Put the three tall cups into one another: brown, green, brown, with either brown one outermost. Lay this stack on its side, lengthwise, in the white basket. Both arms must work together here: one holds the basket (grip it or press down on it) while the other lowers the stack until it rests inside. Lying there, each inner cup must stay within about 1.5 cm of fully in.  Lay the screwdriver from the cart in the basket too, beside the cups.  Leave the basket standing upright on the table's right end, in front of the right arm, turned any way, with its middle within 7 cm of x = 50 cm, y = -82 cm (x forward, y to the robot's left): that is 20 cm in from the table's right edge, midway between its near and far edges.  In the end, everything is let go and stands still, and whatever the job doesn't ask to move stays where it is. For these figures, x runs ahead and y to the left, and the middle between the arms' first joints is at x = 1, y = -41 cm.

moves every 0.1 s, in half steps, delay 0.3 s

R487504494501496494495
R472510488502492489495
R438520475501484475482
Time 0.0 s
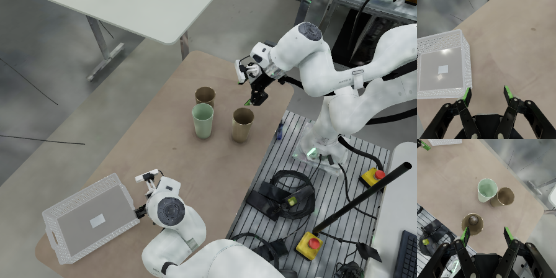C559 R532703419455589508474478594083e681646410 L451744328467588534586513550083e538629235

R416528469502478466486
R399528461504474460472
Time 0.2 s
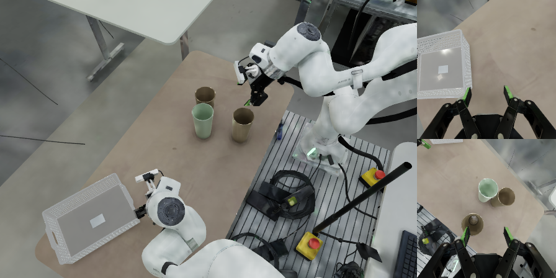C559 R529705417460591507469479593077e674641411 L451744328467588534586513550083e538629235

R399526461505474461482
R420518467505478465475
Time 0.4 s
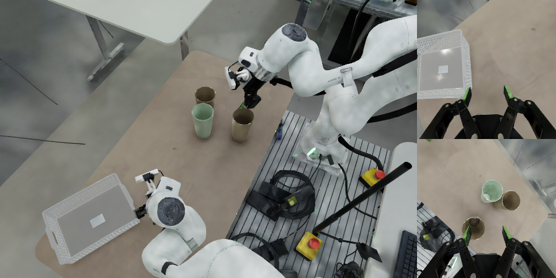C559 R520709413472596505458483589066e657634413 L451744328467588534586513550083e538629235

R431514474504482472481
R459508486503490483487
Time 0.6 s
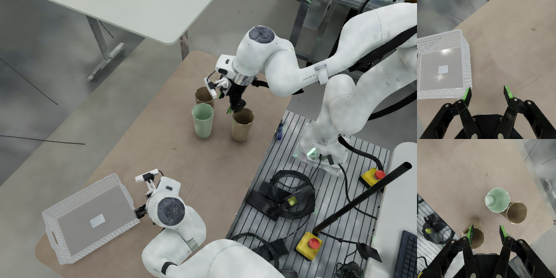C559 R510712409485599504448488584054e638630414 L451744328467588534586513550083e538629235

R478502491501494491495
R497498498
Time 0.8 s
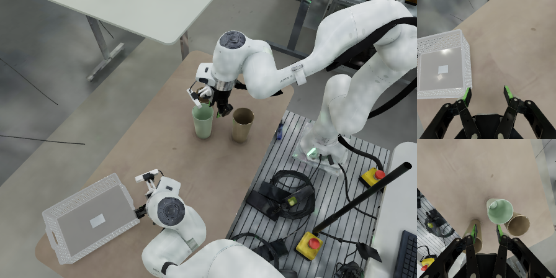C559 R504714407492600505443492581041e629630415 L451744328467588534586513550083e538629235

hold
hold
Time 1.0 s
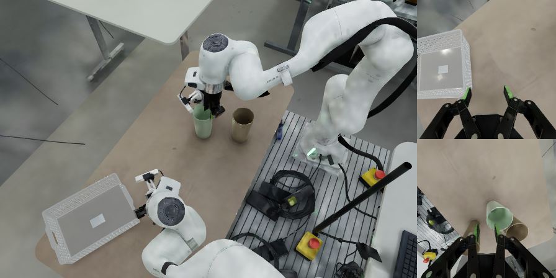C559 R502714406496600505441493580036e623630415 L451744328467588534586513550083e538629235

hold
hold
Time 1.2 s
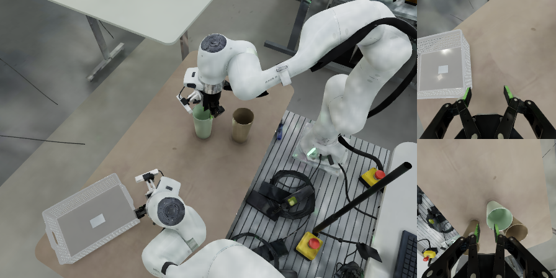C559 R502714406496600505440493580036e623630415 L451744328467588534586513550083e538629235

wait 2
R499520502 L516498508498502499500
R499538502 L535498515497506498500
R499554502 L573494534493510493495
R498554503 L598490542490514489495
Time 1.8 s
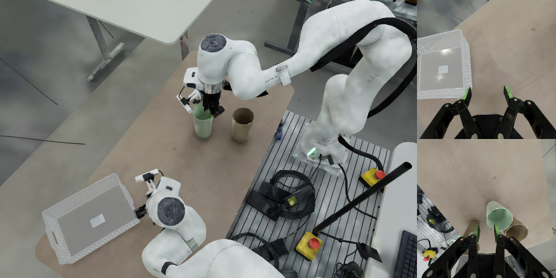C559 R502715406496600505440494580036e622630415 L451745328468589533586513550083e538629235

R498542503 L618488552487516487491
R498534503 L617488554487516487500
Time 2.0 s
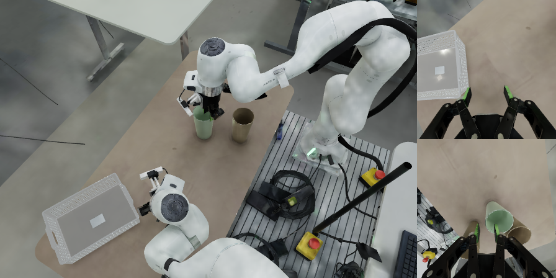C559 R502721406497600504440494580036e621630415 L458745331471590533588512546082e540629234

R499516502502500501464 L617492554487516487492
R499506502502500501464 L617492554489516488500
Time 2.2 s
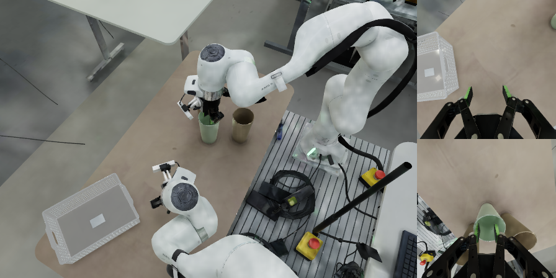C559 R502726406497600504440495580036e620631415 L471743337477593530591510540077e542629233

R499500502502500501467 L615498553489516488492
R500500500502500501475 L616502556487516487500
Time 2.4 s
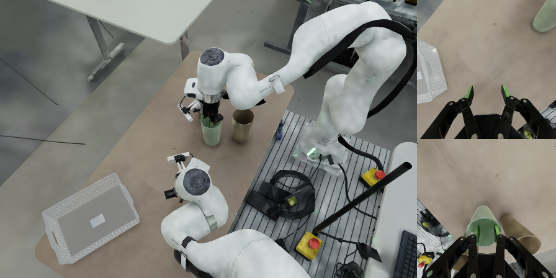C559 R502728407497600504440494580034e619631415 L483742343483595527594508533073e543629233

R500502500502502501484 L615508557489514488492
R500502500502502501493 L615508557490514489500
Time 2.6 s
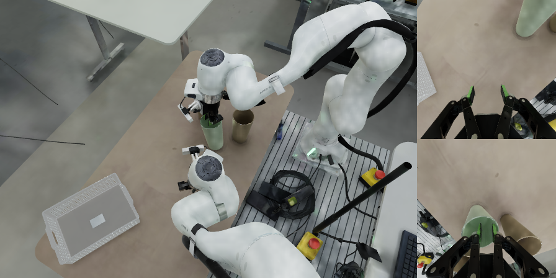C559 R501728407496600505440494580012e619631415 L499742349490597522597504525067e543629235

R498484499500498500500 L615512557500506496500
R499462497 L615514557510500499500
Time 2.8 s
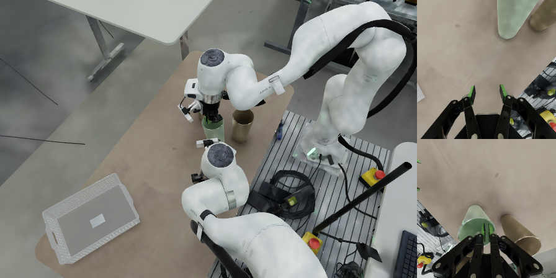C559 R501728407496600505440494580000e619631415 L509743354494598519598502521064e542629238

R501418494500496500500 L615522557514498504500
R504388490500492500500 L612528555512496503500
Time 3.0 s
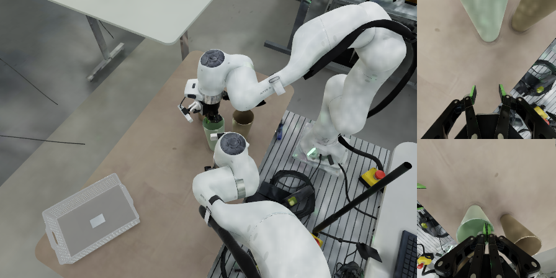C559 R501727407496600505440493580000e619631415 L521744360497598518598500518061e542630242

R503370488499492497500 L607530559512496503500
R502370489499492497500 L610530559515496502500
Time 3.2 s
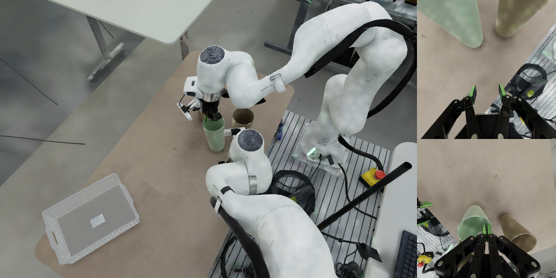C559 R501720406495600505439493579000e621630415 L534746365496597524598500518061e542630245

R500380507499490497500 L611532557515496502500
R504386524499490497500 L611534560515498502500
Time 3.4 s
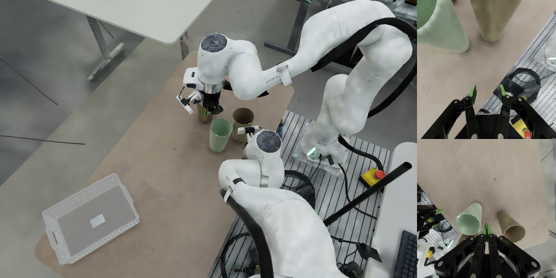C559 R501702405495600505436493576000e623630415 L548750372495596529598499520061e541631252

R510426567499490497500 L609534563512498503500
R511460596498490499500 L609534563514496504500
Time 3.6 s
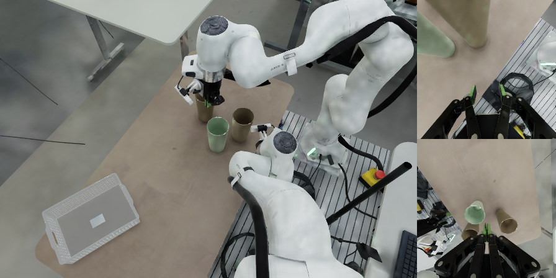C559 R501693405495600505433493574000e623630415 L558752376494594533598499521061e539633258

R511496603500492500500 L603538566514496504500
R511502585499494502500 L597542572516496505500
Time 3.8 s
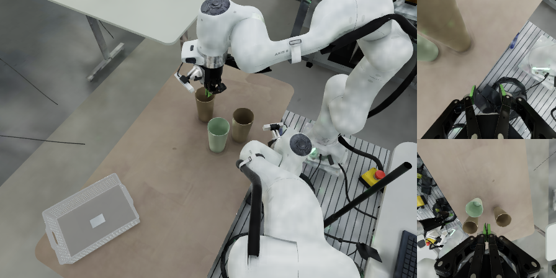C559 R502683411495600505430493572000e624630415 L570756382494593537598498521061e538636267

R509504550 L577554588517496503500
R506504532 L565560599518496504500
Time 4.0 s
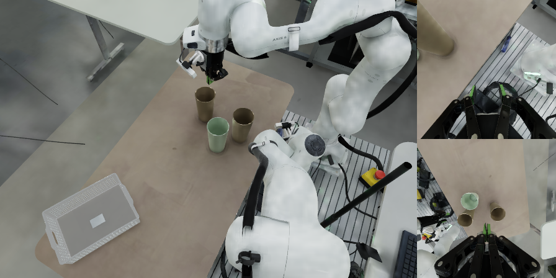C559 R503682425495600505428493569000e625630417 L584761390492590543598498522061e540642278

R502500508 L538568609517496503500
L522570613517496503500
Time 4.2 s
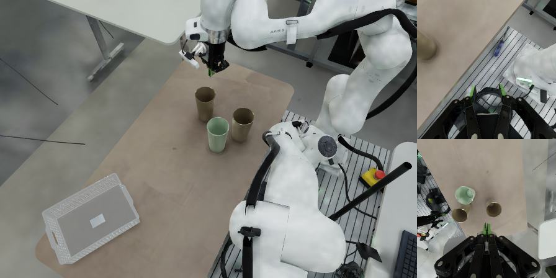C559 R504682430495600505428493569000e625630417 L590765396491588546597498523061e542647285

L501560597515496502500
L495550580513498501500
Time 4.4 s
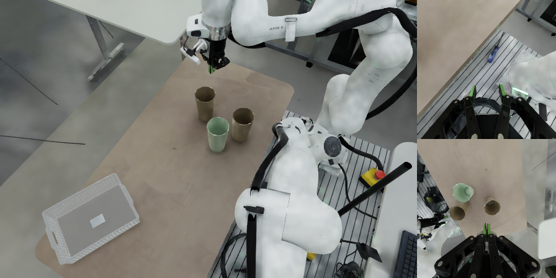C559 R504682431495600504427493569000e626630417 L595773407489585551597498524061e546655294

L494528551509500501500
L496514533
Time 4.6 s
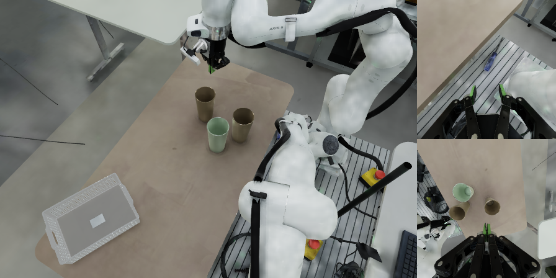C559 R504682431495600504427493569000e626630417 L595780417487582555597498526061e549664301

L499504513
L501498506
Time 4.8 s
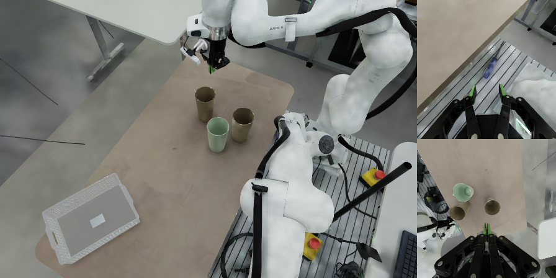C559 R504682431495600504427493569000e626630417 L594784423487581558597497526061e550669304

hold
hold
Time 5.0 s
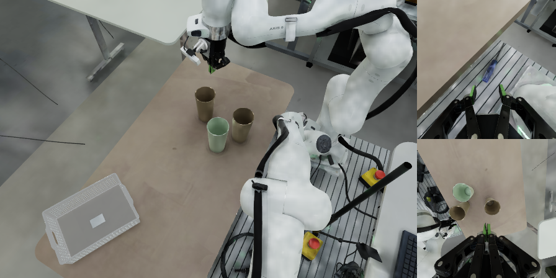C559 R504682431495600504427493569000e626630417 L594784424487580558597497526061e550671305

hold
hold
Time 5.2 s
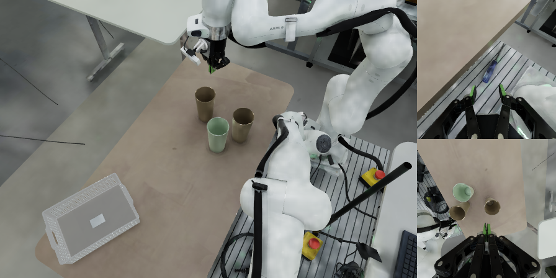C559 R504682431495600504427493569000e626630417 L594784424487580558597497526061e550671305

R497514489499496497514
R498528477498494496500
R492562448496490495512
R489582430494488494500
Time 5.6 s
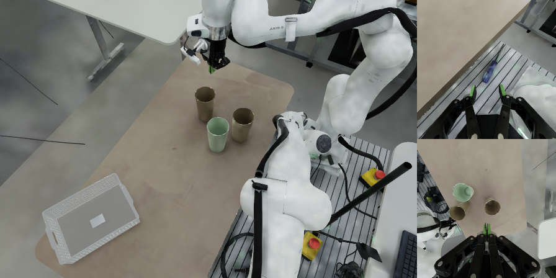C559 R505683430495600504427494568003e626630417 L594784424487580558597497526061e550671305

R488596417494486491512
R484594419494488491512
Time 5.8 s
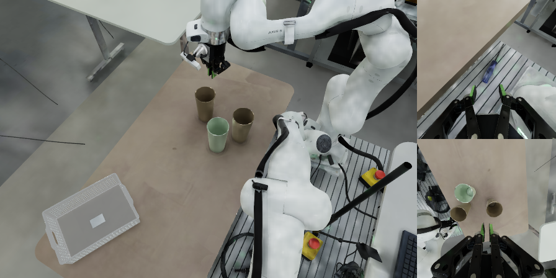C559 R504688425497600502424496565015e625630417 L594784424487580558597497526061e550671305

R487580431495488492518
R491568443496490495509
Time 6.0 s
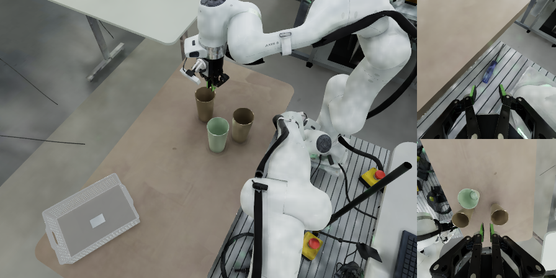C559 R503701414501600499420502560021e622630416 L594784424487580558597497526061e550671305

R496538465498494496510
R495522481
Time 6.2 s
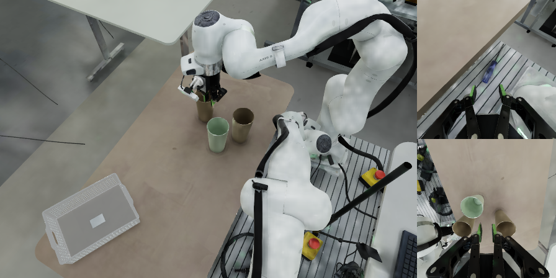C559 R502708408504600498418504557027e619631416 L594784424487580558597497526061e550671305

R497506493
R498502496
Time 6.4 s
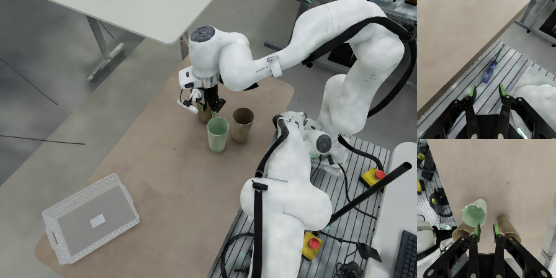C559 R502714404505600497417506555036e617631415 L594784424487580558597497526061e550671305

hold
hold
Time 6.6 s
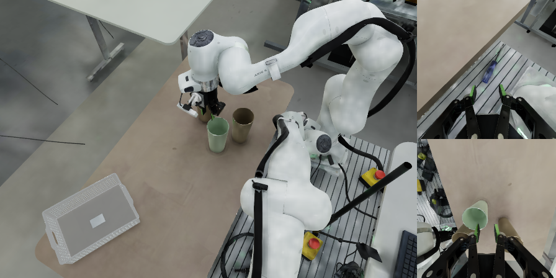C559 R501714403505600497417506555037e616631415 L594784424487580558597497526061e550671305

R500518500 L499516506499502502500
R503538499 L498532515498504503500
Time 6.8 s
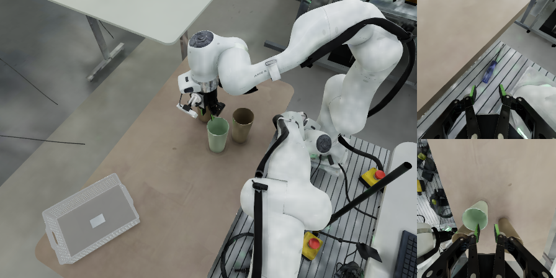C559 R501714403505600497417506555037e616631415 L594784424487580558597497526061e550671305

R504554498 L496550526496504502500
R502554497 L496552533496504502500
R501542498 L496544533
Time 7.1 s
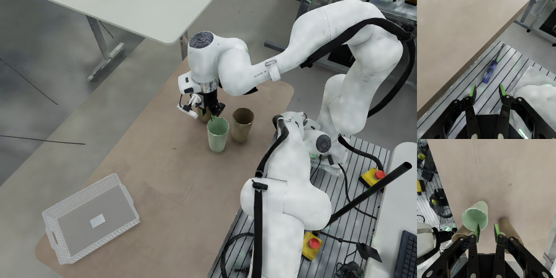C559 R502718403506600497417506555037e616631415 L594787425486580558597499524061e550674307

R500534500 L495536530
R500516500498500499464 L496524521
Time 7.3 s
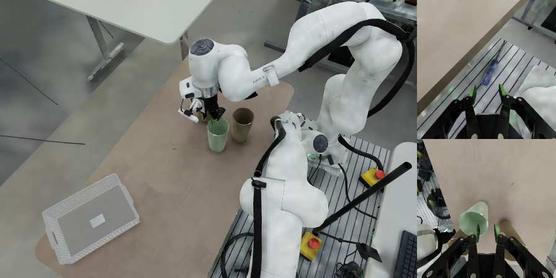C559 R502723403506600497417506555037e615631415 L593793428487581557597500523061e551680309

R500506500498500499464 L497518517
R498500499500498500466 L499508509500500500491
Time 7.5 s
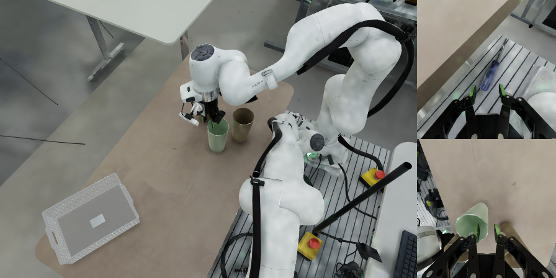C559 R502727403506600497417506555037e615632415 L593797431487581557597500523061e551684311

R500502500500498500475 L500502504500500500491
R500502500500500500483 L500498500500500500460
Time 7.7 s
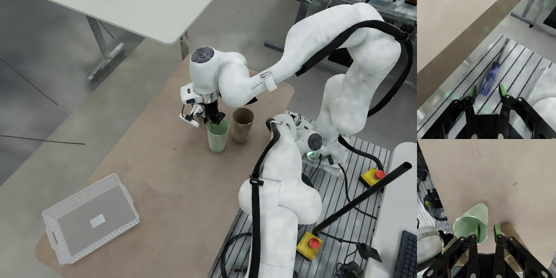C559 R502728403506600496417507555026e614632415 L593799433487581557597500522061e551687312

R500502500500500500492 L500500500500498500460
R500480500 L498500499500498500460
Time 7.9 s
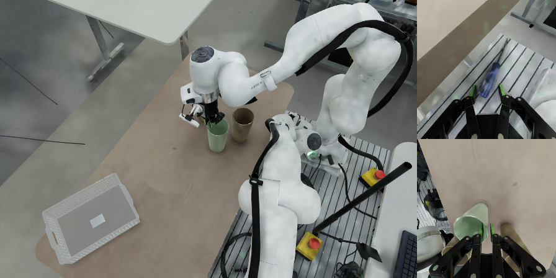C559 R502728403506600496416507555009e614632415 L593800434487581557597500522051e551688312

R500460500 L499500502500500500461
R501412503 L499500502500500500470
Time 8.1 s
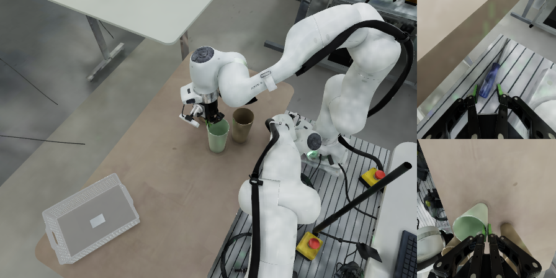C559 R502728403506600496417507555004e614632415 L593800434487581557597500523039e551688312

R501380506 L499502502500500500475
R495364523 L502486489500500500475
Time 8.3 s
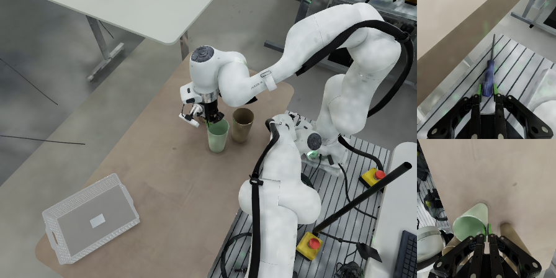C559 R502724403505600497416506555004e615631415 L593800434486581557597500523025e551688312

R488370538 L507470478500500500475
R476392570 L523440451500514500490
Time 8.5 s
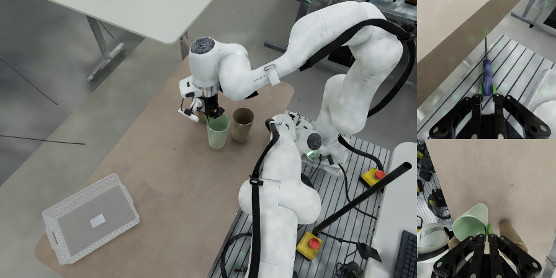C559 R502712403505600497416506555004e617631415 L592800434486581557597500523025e551688312

R468404589 L535424432500530500490
R462436611 L538424424499534497490
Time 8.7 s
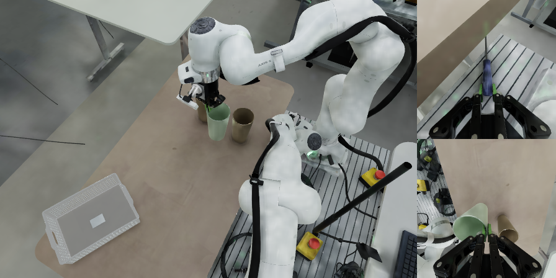C559 R501698407505600496417506555004e617631416 L593798432487581557597500523025e551685311

R459456618 L529432431498530499490
R461484608 L522458453500520500490
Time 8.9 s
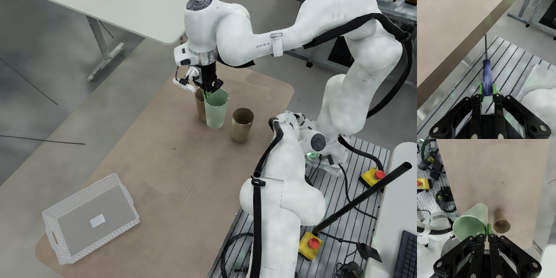C559 R498688416505600496417506555004e613632417 L598790426493581558599500512025e550676308

R466492592 L515476469500512500490
R480498556 L505492489
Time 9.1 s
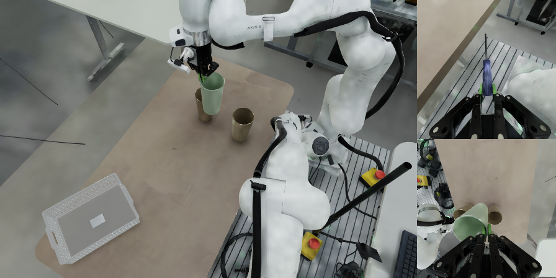C559 R494683429505600496417506555004e607634420 L601782419500581559600500500025e549668304

R491496534 L500498496
R498498511
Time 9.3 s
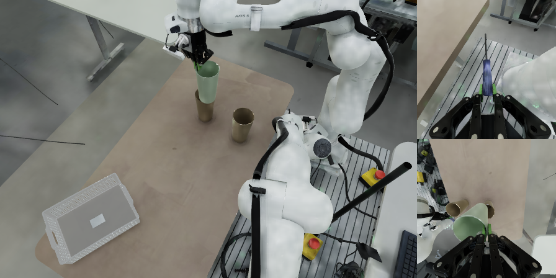C559 R490683439505600496417507555004e602636422 L603779416502581559600500496025e548665302

hold
hold
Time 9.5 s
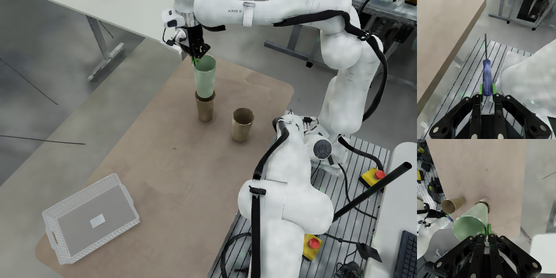C559 R489683443505600496417507555004e599637423 L603779416503581559600500495025e548665301

hold
hold
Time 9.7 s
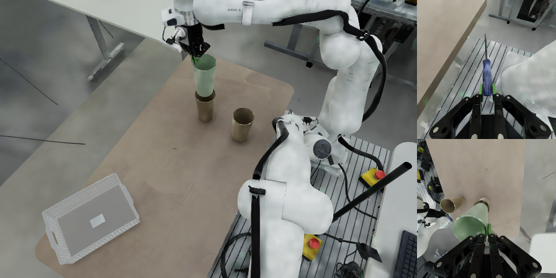C559 R489683443505600496417507555004e599637423 L603779416503581559600500495025e548664301

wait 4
R501518498
R502536497
R501580498
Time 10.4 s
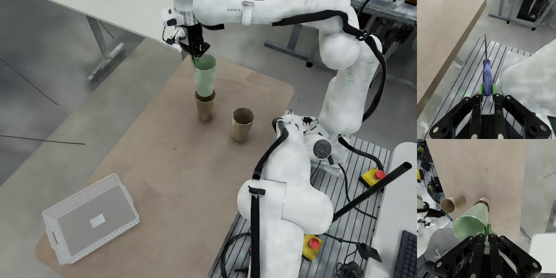C559 R489683443506600496416507555004e599637423 L603779415503581559600500495025e547664301

R503606499
R503618499
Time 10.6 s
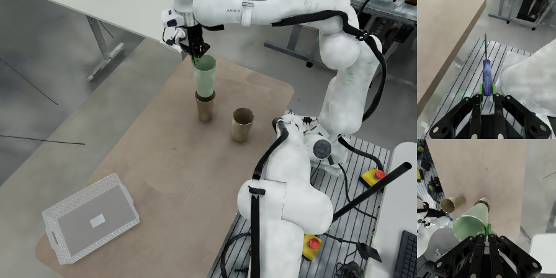C559 R489686443506600496416507554004e600637423 L603779415503581559600500495025e547664301

R503606499
R503574499
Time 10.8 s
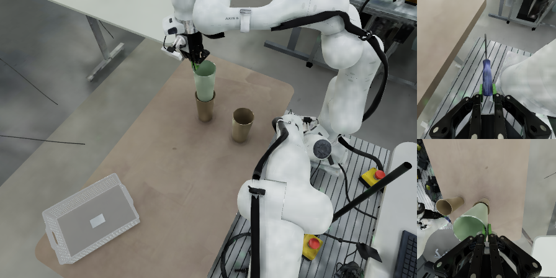C559 R489697443507600496417508555004e601636423 L603779415503581559600500495025e547664301

R503552499
R501530498
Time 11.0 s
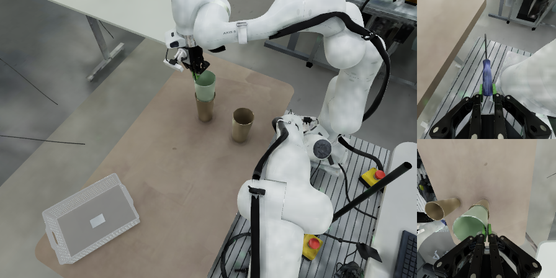C559 R489711443506600496417507555004e602636423 L603779415503581559600500495025e547664301

R501524498
R501512498499500502522
